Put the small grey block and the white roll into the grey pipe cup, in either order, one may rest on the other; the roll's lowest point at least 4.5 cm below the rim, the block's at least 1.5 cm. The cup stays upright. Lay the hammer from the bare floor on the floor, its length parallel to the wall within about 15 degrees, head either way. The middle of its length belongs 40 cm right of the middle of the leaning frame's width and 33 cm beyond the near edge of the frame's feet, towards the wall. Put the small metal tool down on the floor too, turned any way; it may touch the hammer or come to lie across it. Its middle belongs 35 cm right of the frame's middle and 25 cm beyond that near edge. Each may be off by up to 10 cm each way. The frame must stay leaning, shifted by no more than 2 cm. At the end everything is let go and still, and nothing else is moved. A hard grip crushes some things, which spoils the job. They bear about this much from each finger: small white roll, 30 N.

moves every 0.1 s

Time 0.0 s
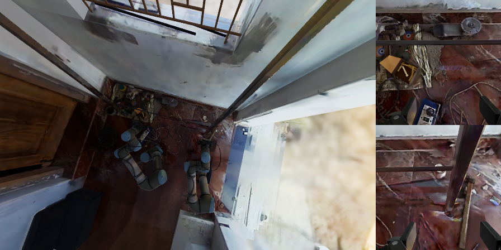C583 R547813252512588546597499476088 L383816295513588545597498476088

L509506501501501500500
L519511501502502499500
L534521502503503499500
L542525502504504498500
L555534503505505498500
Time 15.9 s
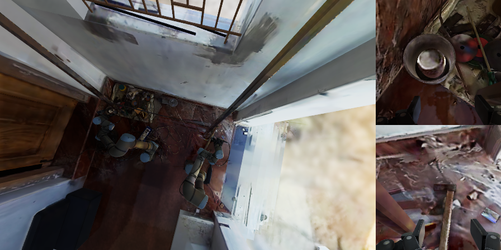C583 R587857261511581558595509470067 L253877332486590541594499534078

R536560532504506501500 L560490450492517499500
R531561536505507500500 L561490452493517499500
R520560540504508499500 L564491454492517500500
R513560541504508497500 L565492455492517500500
R504552536503507497500 L565492456492517500500
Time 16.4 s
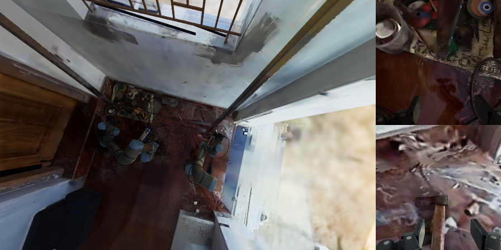C583 R600886279520576562591510459067 L284873309498595530600500505078

R501545530503506497500 L565492457493516500500
R498530520502504498500 L564492458493516500500
R498522513501503499500 L563492458493516501500
R498510505 L553493464493514501500
R499505502 L545494469495511501500
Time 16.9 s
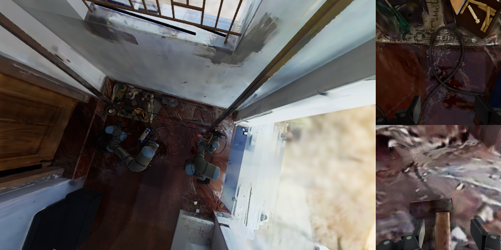C583 R600897287525574563588509454067 L311870291504598520598500481078

L530496479496508500500
L521497485498505500500
L509498494
L504499497
hold
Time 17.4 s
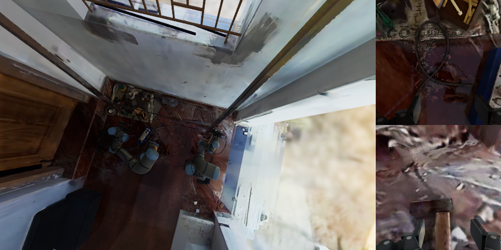C583 R600897287525574563588509454067 L318869286505598517597500475078

hold
hold
R499508501500500500490
R498515503500500500490
R497526505500500500490
R496531506
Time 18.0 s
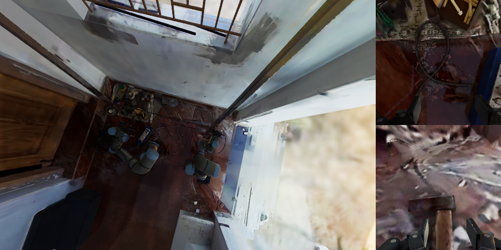C583 R599903288525574563588509454057 L318869286504598517597500475078

R497530505
R497526505
R499516503
R499510503
R500502501500500499460
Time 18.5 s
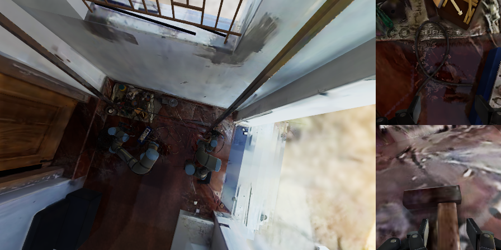C583 R598912289525574562588509454057 L318869286504598517597500475078

R500501501500500499460
R500499500500500500460
R500499500500500500461
R500500500500500500470
R501500500500500500470
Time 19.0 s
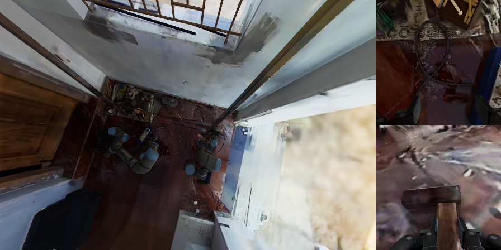C583 R598912289525574562588508454030 L318869286504598517597500475078

R501500500500500500470
hold
hold
hold
R503492493499503500490
R506485485498506500490
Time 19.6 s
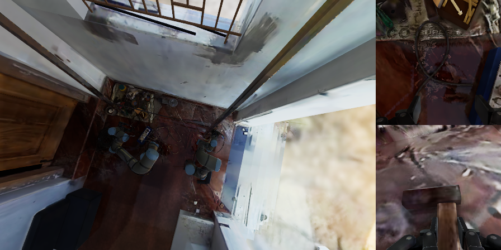C583 R598911288526575561588508453030 L318869286504598517597500475078

R508473470497513501490
R508468460497517501490
R502464447496523501490
R496465441496525501490
R483467438496527501490
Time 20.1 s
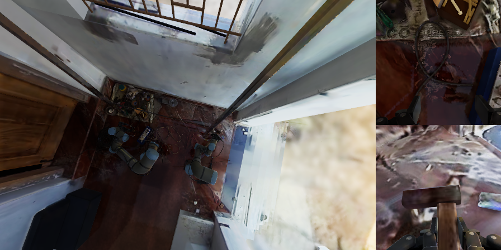C583 R599898267542579545568505427030 L318869286504598517597500475078

R476469440497526501490
R465474448498523501490
R462477453499522501490
R456482461501519500490
R454483465502518500490
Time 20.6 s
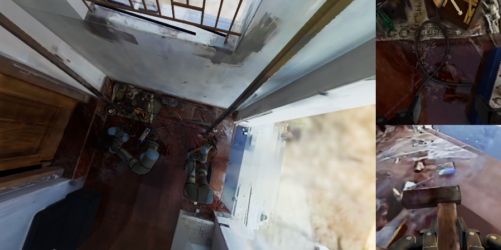C583 R583888244553581526539504408030 L318869286504598517597500475078

R451486474503516499490
R450487478503515500490
R448490486505514499490
R447491490506514499490
R443493501509514498490
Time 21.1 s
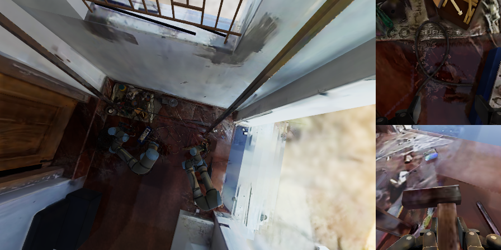C583 R560883236559579517516509402030 L318869286504598517597500475078

R441495508511514498490
R440499522514513497490
R442501531515513496490
R449506545517513496490
R457508553518512496490
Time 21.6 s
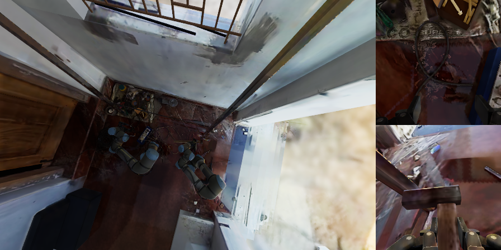C583 R534884248567571521497531405030 L318869286504598517597500475078

R472512564518511496490
R481513568518510495490
R496515572517509496490
R503516573516508496490
R515517572513507497490
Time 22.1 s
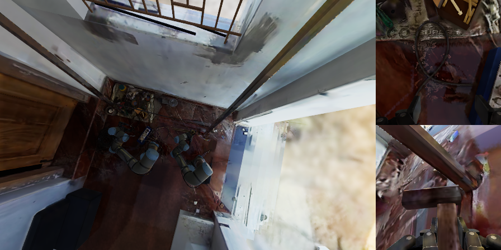C583 R529890279575560528487555418030 L318869286504598517597500475078

R519517572512507497490
R526518569510506498490
R529518568510506498490
R535519565508505499490
R537519564507505499490
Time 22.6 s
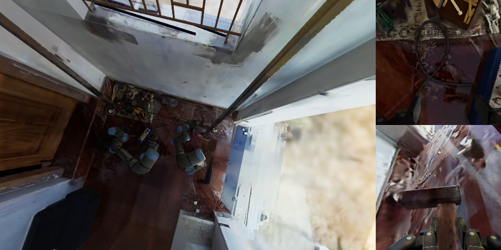C583 R541899310579554530481568429030 L318869286504598517597500475078

R535520556505504500490
R532520549504503500490
R524517535
R518514526501501500490
R508509512
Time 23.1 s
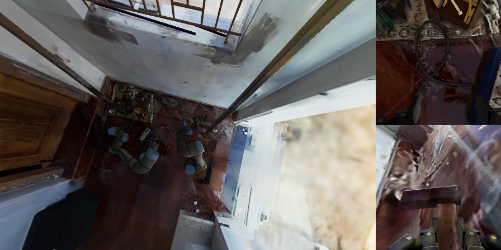C583 R553907328580552529479570432030 L318869286504598517597500475078

R504506506
R501502501500501500521
R501501501500501500521
R501499501501500500521
R500499500501500500514
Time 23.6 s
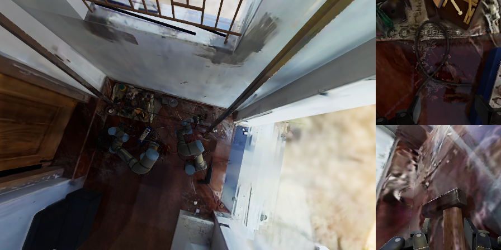C583 R553908329580552529478571433050 L318869286504598517597500475078

hold
hold
hold
hold
hold
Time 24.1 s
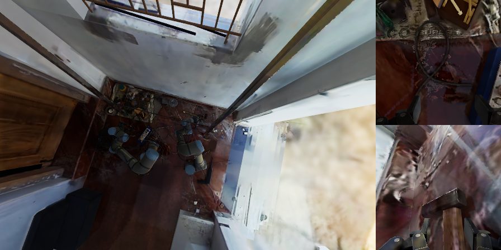C583 R553908329580552529478571433051 L318869286504598517597500475078

hold
R497497499
R493494497
R488487490
R485483483501499498500
R482479470501498497500
R481478460502497496500
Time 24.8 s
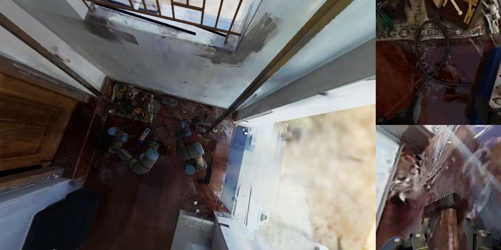C583 R547901321581550531481572433051 L318869286504598517597500475078

R482477446502496496500
R485478439502495495500
R489481432500494495500
R492482430498494496500
R497483429495494497500
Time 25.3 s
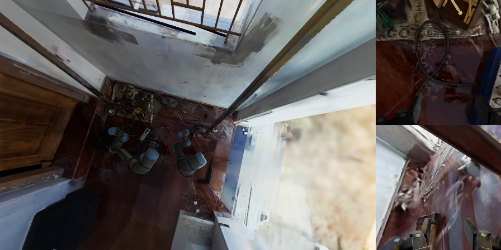C583 R542893296582545537490573433051 L318869286504598517597500475078

R500483430493494498500
R505486432490493499500
R508487434488493500500
R515489439485493501500
R520490442483493502500
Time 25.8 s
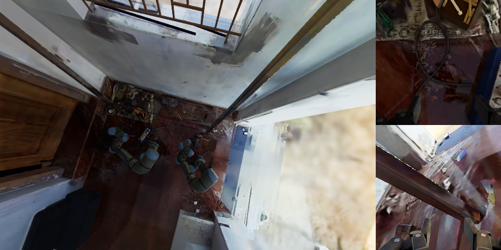C583 R546886263578551537500559420051 L318869286504598517597500475078

R529494449480492503535
R534496454478491503535
R541500463478491503534
R544502470479491504521
R548505480481491504508
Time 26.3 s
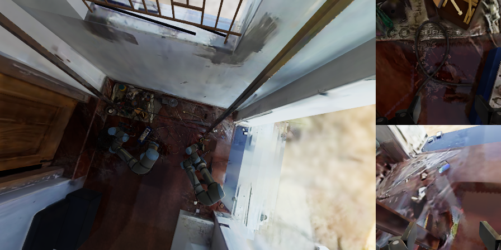C583 R562884245570565529510531405086 L318869286504598517597500475078

R549506487482490504500
R551509495484490504500
R552510500486489504500
R555511508488488505500
R558511512488487505500
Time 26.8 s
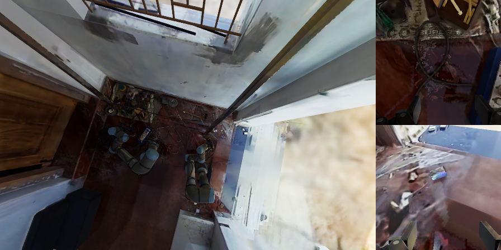C583 R586888245561576524525510404086 L318869286504598517597500475078

R562512519490486506500
R564512521491484506500
R563514525492484506500
R560515526493484506500
R550515524494487505500
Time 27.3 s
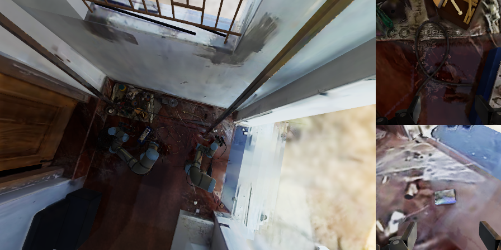C583 R614894256547584526547501412086 L318869286504598517597500475078

R541514520496489504500
R526511514497493503500
R518509509498495502500
R507505504
R503503501
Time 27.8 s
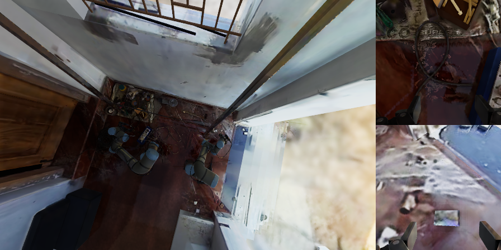C583 R624897261542587528555500417086 L318869286504598517597500475078

hold
hold
R502509501500501501490
R505516501500502500490
R508528503500503500491
R510534503
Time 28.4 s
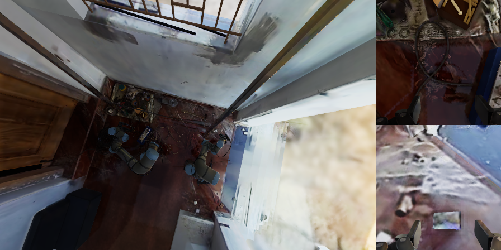C583 R625902262542586527554500416076 L318869286504598517597500475078

R509535504500502501500
R509528504
R505517503
R503511501
R501503500500500500460
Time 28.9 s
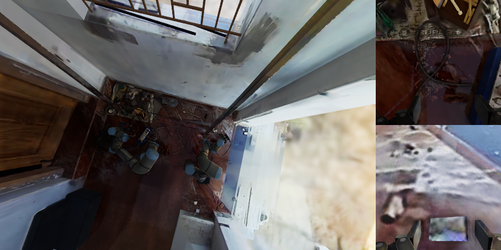C583 R628914263542587526552500415076 L318869286504598517597500475078

R501502500500500500460
R501500500500500500460
R500500500500500500460
R500500500500500500460
R500500500500500500460
